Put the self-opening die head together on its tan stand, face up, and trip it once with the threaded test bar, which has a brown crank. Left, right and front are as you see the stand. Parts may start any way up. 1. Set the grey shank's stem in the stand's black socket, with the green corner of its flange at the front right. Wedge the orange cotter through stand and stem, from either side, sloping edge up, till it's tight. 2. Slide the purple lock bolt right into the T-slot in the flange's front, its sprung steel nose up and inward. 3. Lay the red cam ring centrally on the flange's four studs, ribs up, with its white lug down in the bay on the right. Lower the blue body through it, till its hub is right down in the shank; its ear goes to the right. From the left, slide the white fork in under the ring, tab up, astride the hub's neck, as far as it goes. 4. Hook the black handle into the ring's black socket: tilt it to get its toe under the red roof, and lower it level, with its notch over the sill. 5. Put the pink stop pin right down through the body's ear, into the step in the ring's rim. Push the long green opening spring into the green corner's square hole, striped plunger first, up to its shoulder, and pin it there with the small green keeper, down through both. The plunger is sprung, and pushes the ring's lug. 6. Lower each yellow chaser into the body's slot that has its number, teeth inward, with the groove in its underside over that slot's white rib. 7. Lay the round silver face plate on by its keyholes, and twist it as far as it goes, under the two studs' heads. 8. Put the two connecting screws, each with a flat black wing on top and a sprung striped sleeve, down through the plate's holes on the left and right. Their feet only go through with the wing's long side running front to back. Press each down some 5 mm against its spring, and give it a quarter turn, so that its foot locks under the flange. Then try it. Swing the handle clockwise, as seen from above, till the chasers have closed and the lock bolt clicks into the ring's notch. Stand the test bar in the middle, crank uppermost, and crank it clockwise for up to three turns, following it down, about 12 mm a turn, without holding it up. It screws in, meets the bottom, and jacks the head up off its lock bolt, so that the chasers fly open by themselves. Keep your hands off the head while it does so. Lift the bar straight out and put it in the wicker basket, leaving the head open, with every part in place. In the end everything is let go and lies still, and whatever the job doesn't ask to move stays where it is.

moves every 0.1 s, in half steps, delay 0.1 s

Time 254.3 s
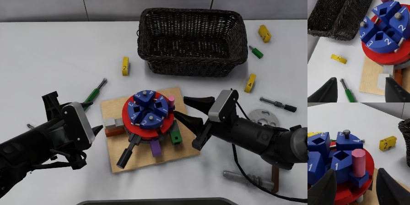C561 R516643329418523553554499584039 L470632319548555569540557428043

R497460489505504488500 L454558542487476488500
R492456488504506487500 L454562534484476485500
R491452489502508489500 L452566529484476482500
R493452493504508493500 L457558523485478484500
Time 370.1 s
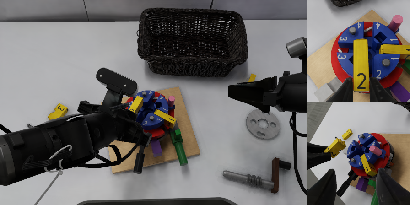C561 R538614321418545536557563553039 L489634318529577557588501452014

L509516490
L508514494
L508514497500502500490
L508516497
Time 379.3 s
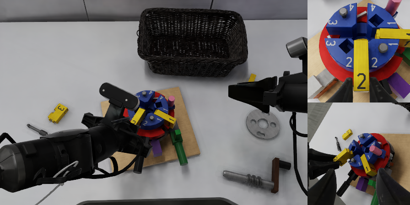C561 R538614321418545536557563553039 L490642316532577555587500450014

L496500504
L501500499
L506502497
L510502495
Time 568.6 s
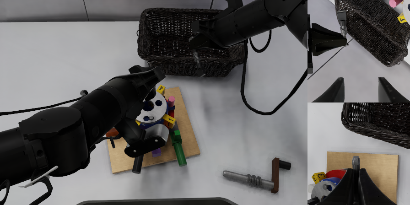C561 R520623355440576526580556521006 L499607323542553574426567494030

R444464482481514521494 L503498506
R448464483483512519494 L503498506
R448464483483514519494 L504498504
R454466483484512518494 L504498504
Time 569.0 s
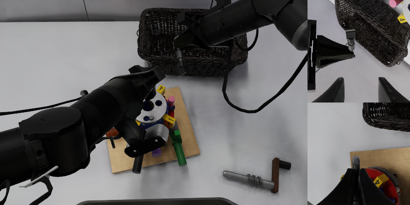C561 R512619353435573524576565507006 L499607323542553574426567494030

R460470485487510515494 L504498504
R467470489488508513494 L504498504
R471472490491506510494 L503498506
R478476494493504507494 L504498504
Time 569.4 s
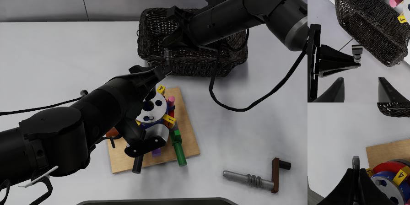C561 R507617351432570522572570498006 L499606324542553574426567494030

R481478491493502507494 L503498503
R481480491493502507494 L502500504
R478480488493502507494
R478478488495502509494
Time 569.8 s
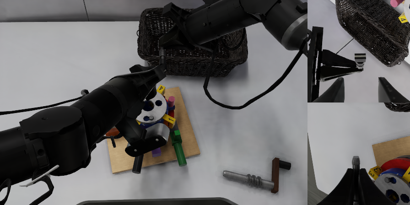C561 R505616350431570521570571493006 L499606324542553574426567494030

R483480492496502507494
R488482495
R491482498
R494484497
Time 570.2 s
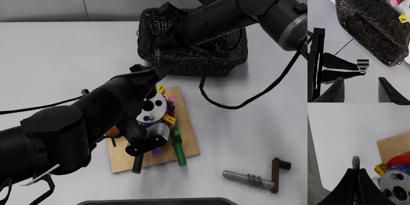C561 R503616349430569520569572491006 L499607324542553574426567494030

R494482497
R494484497
R494484497
R494484497
R494484497
R494484497
R496484499
R496486499
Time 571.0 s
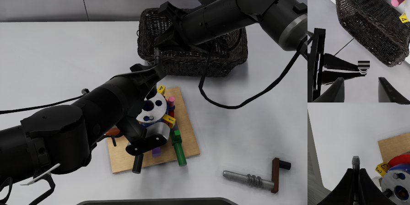C561 R503615349430568520568573491006 L499606324543552574426568494030

R499490499
R499494499
R500496497
R500494497
R500496497
R500496497
R500496497
R500496497
R500496497
R500496497
R500496497
R501496499
L508510512
L515520525
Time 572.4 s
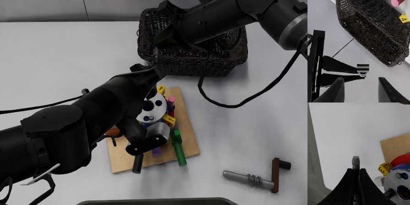C561 R502614349429568520568573491006 L500607325542553574426567494030

L514518523
R500496500 L515516522
L514514521
L514514521
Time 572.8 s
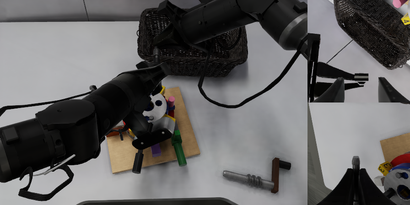C561 R502614349429568520568573491006 L502610329542553574426567494030

L508510515
L506508514
L506506511
L506506511
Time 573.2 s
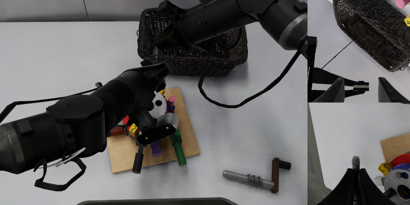C561 R502614349429568520568573491006 L503612331542553574426567494030

L506508511
L508508512
L506506508
L503502506
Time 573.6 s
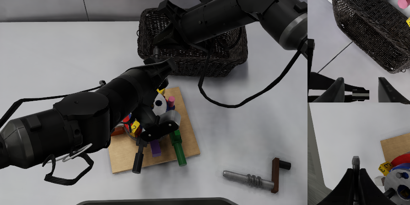C561 R502614349429568520568573491006 L504613333542553574426567494030

hold
hold
hold
hold
L500500500501500499470
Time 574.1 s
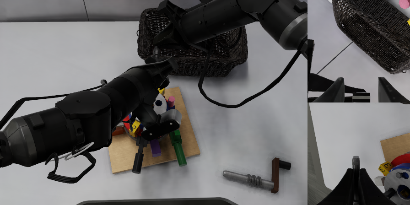C561 R502614349429568520568573491006 L504613333543553574426567494030

L500500500501500499470
L500500500500500500483
L499502499500500500486
L499502499500500500486
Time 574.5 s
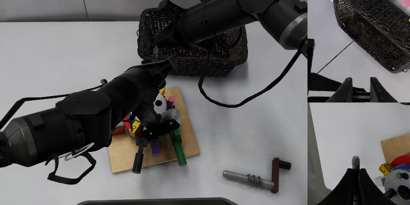C561 R502614349429568520568573492006 L505613334543552574427568495014

L500502497500500500486
hold
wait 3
R500502500500500500515
R500502500500500500515
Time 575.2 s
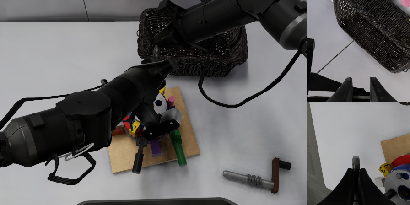C561 R502613349429568520567573491013 L504613334543552574427568495014

R500502500500500500511
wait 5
R511492499
R521484498
R534474493
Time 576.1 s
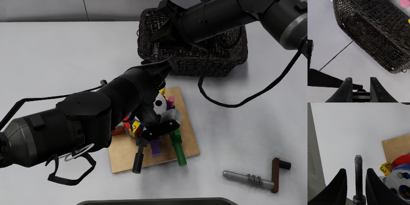C561 R502612349429567520567574492019 L504613334543552574427568494014

R542466489
R558476480500502494500
R572488468502506491500
R566500468501506490500
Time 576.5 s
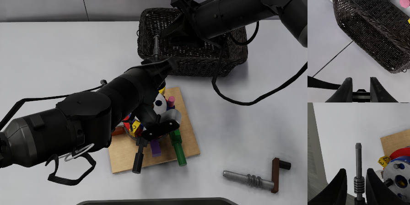C561 R510607346429567522567573491019 L504613334543552574427568495014

R568520464501508487500 L495498506497494497490
R566536463502510486500 L489498509494490495490
R566542460502512486500 L486496512491486492490
R565544461505512486500 L484492515488482489490
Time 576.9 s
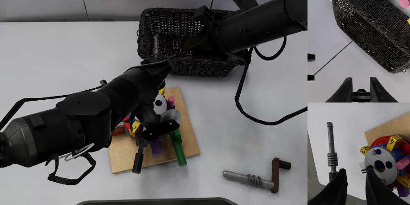C561 R521611337435572525572569487019 L503614334541553574428569491014

R565546461505512486500 L481490518486478485490
R562548461505512486500 L480490519485476484490
R560550460505512486500 L477492520482474481490
R560552457505510486500 L474492520478470477490
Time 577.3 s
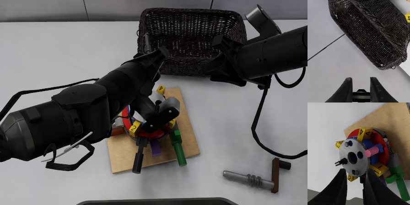C561 R529617330441575529575565484019 L500612337536555575434572479014

R545538471505508488500 L481496515481476483490
R537532477504506490500 L484496512479476481490
R534530480504506490500 L482498511476474479490
R528524487502504491500 L479498511472470475490
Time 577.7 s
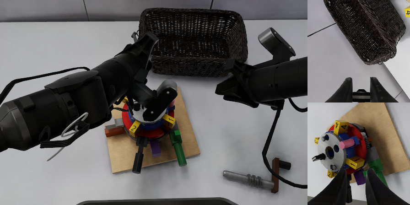C561 R535623323445578532577561482019 L496611339531560574445575462014

R518514498503502494500 L482498508469468472490
R512506505 L486500504467470471490
R510504507 L489500501467470471490
R509504505 L496498496466472469490
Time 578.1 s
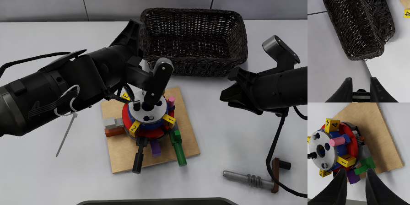C561 R537624322447578532578560482019 L492611340527568568467573440014

R507504504 L500496494466474469490
R506504505 L505492491464476468490
R506504505 L508492488466478466490
R506506505 L513490485464480465490
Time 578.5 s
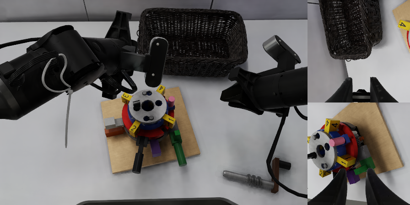C561 R537624322447578532578560482019 L491610339529575560485565426014

R506506505 L519488482464482465490
R506506505 L526486480463486464490
R506504505 L529486480463488464490
R506504505 L534488480461490465490
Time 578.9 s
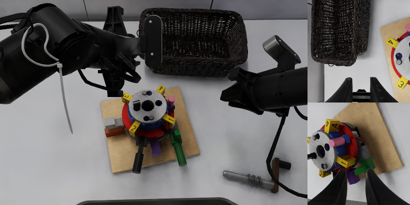C561 R537624322447578533578560482019 L493608336538579548504551414014

R506504505 L539490481461490465490
R507504504 L544498484459492468490
R506504503 L547506486459492468490
R504504504 L546520491458494472490
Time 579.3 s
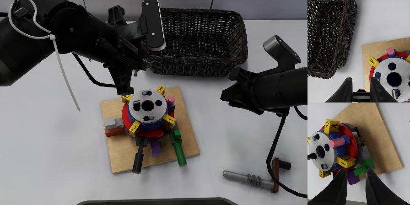C561 R537624322447578533578560482019 L499608333548581533515530406014

R504504504 L546528493459494474490
R504504504 L542532498463496478490
R504504504 L538528499469496480490
R504504504 L527516500480498487490
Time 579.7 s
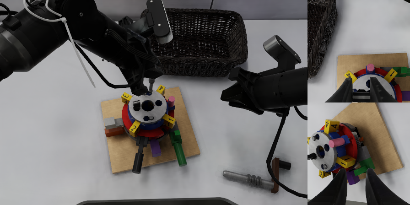C561 R537624323447578533578560482019 L504614332556581518521507402014

R504504504 L520514502488498489490
R504504504 L514512502494498492490
R503504503 L514514502494498492490
R501504501 L513514504495498493490
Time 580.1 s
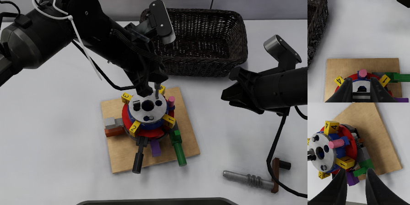C561 R537624323447578533578560482019 L506617331558580514521502402014

L512516505497498494490
L509516505
L507516507
L507516507
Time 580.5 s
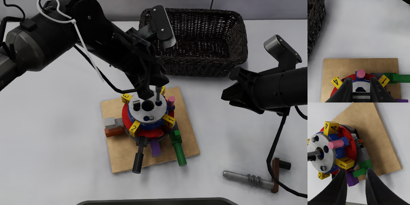C561 R537624323448578533578560482019 L506619331558580513521501402014

L509510505
L509506505
L509502505
L509500505
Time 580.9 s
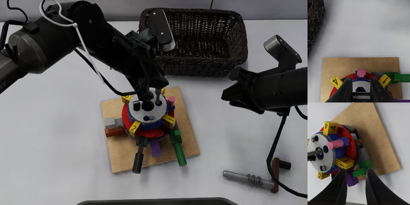C561 R537624323448578533578560482019 L506621331558580513521501402014

L507500504
L507500504
L507500504
L504500504
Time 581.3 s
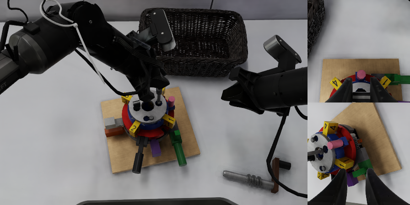C561 R537624323448578533578560482019 L507621332559580513521501402014

L504500504
L504498504
L504498504
L504498504
L504498504
L506498503
L506498503
L503498503
hold
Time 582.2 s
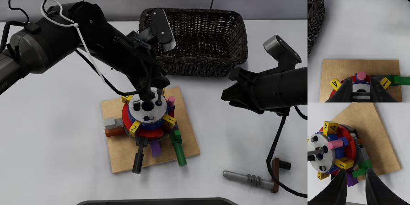C561 R537624323448578533578560482019 L507621332560579513522500402014

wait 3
L501502501500496500490
L500506500
L500512500500496503490
L499516499
L499518499
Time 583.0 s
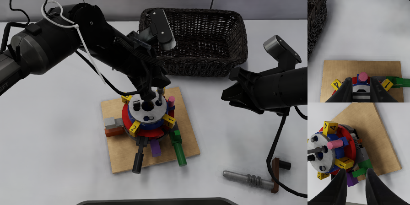C561 R537624323448578533578560482019 L507622333560579515524500403014

L500520497
L498516496
L500512494
L500512494
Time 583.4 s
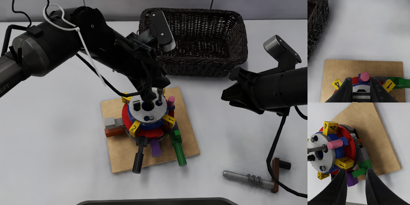C561 R537624323448578533578560482019 L507623333560579516525501403014

L500512494
L498512493
L498512493
L498512493
L498512493
L500512494
L500512494
L500512494
L497510494
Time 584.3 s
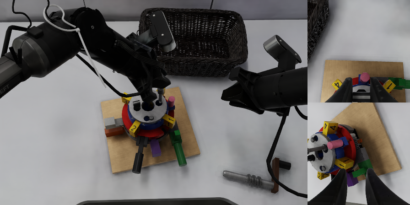C561 R537624323448578533578560482019 L507623333560579516525501403014

L497510494
L497506494
L498500493497504503490
L497498492
L497496489
L497498489
L497498489
L497500489
L497502489
L495504488
L496506486
L497508489
L498510490
L500512492
L500514492
L498514493
L498512493
L498512493
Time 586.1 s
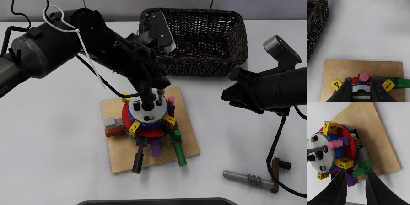C561 R537624323448578533578560482019 L507623332560579516524501403014

L498512493
L498512493
L498512493
L498512493
L498512493
L498510493
L498510493
L498512493
L498512493
L498510493
L498510493
L498510493
L500512494
L498504493
L500498492
L498494490
L498490493
L498490493
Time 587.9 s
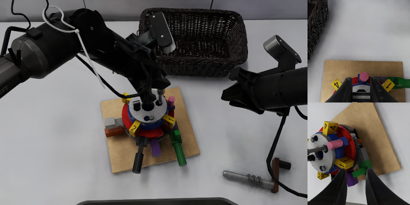C561 R537624323448578533578560482019 L507623332559579515524501403014

L498490493
L501486499
L503486500
L503486500
L503486500
L503486500
L501486499
L503486500
L503486500
L503486500
L503486500
L503486500
L501486501
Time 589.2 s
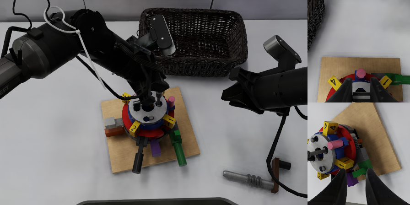C561 R537624323448578533578560482019 L507624331558580514523500403015

L501488501
L501488501
L503490500
L503490500
L501490501
L501490501
L501490501
L501490501
L501490501
L501490501
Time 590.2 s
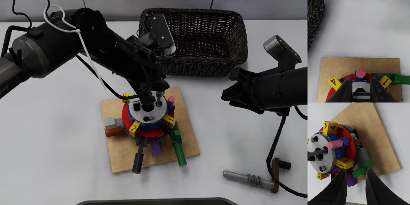C561 R537624323448578533578560482019 L507623331558580514523500403015

L501492501
L500494500
L500496500
hold
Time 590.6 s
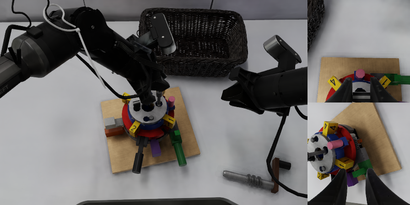C561 R537624323448578533578560482019 L507622331559580514523500403015

hold
hold
L500496500
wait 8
L500498503
L500496506
L500498508
L499498510
L498500509
L499502507
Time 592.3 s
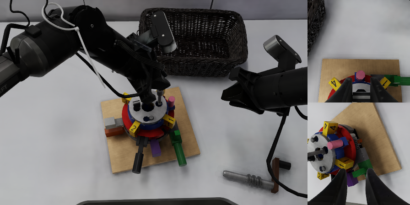C561 R537624323448578533578560482019 L507622331559579514523501403015

L499504504
L499504504
L499506504
L499506504
L499506504
L499506504
L499506504
L499506504
L500504503
hold
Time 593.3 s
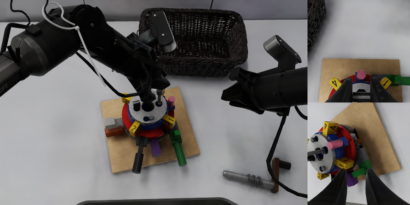C561 R537624323448578533578560482019 L507622332559580514523500403015

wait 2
L501506501
L501510501
L501516501
L501518501
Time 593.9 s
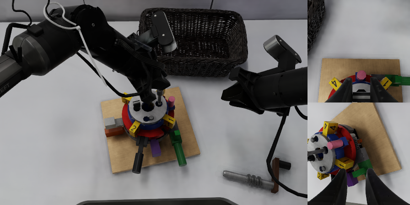C561 R537624323448578533578560482019 L507623332559580513523500403015

L501516501
L500512503
L499508501
L500506503
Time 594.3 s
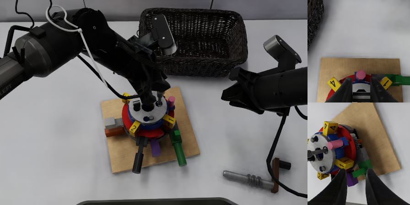C561 R537624323448578533578560482019 L507624332559580513523499403015

L500504503
L500504503
L500504503
L500504503
L500504503
L500504503
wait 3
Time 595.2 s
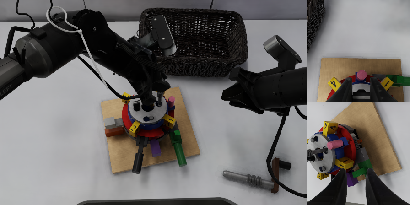C561 R537624323448578533578560482019 L507625332559580514523500403015

hold
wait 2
L499508499
L496516499501498499490
L496522499
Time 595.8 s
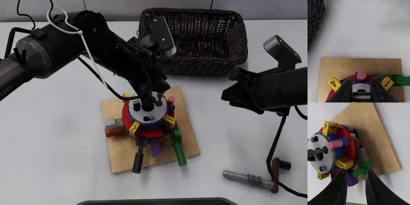C561 R537624323448578533578560482019 L507626332559580514523500403015

L499520499
L500508500
L500506500
L500508500
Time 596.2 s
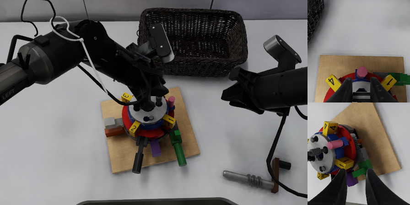C561 R537624323448578533578560482019 L507629332559579515524500403015

L500512500
L500514500
L500510500
L500506500
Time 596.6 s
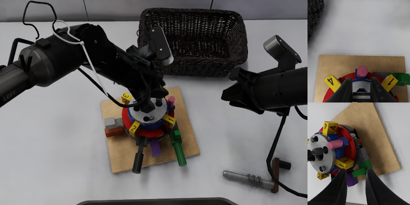C561 R537624323448578533578560482019 L507631332559579515524500403015

hold
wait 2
L500514500
L501526501
L501534501
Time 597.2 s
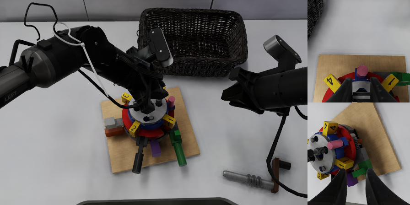C561 R537624323448578533578560482019 L507633332559579515524500403015

L501534501
L503522500
L503518500
L501516499
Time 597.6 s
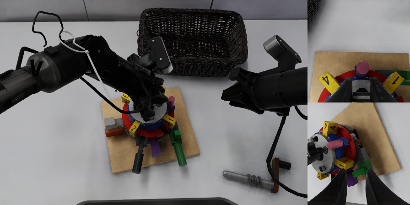C561 R537624323448578533578560482019 L507638332559579515524500403015

L501516499
L500516500
L501518501
L503518500
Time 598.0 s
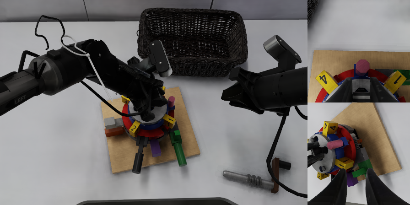C561 R537624323448578533578560482019 L507640332560579515524500403014

L503516500
L501514501
L500510500
L500510500
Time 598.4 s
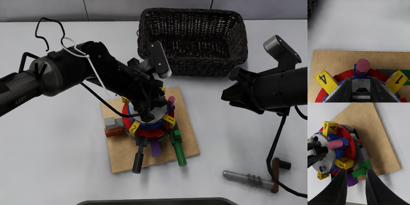C561 R537624323448578533578560482019 L507641332560579515524501403014

L500510500
L500510500
L500510500
L500510500
L500508500
L500506500
hold
